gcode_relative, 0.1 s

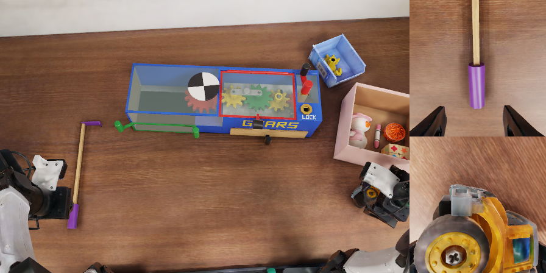R 182 -402 32, 14 21 -97, 81 -59 -1, 88. L 191 365 89, 10 -1 -99, -3 -100 1, 45. Camera 28 23 885, 37 -1 -93, -5 -100 -1

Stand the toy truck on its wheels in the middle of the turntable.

T1 G91 G1 X0.1 Y0.3 Z-1.8 A0.0 B0.0 C0.0 S88.2
T2 G91 G1 X0.0 Y0.0 Z0.0 A0.0 B0.0 C0.0 S46.1
